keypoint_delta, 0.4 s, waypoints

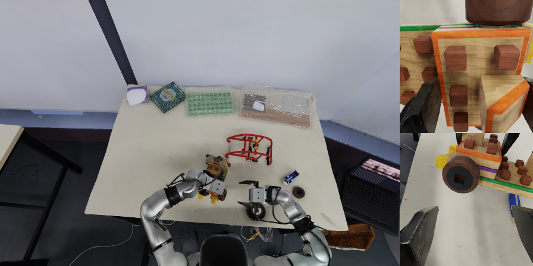R 164 871 192, -84 50 21, 9 -26 96, 70. L 39 895 227, 34 94 4, -34 17 -93, 63. Camera 1021, 0 88 48, 100 0 0

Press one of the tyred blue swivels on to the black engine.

R553483522608582467565595478 L500500500504498512496502488
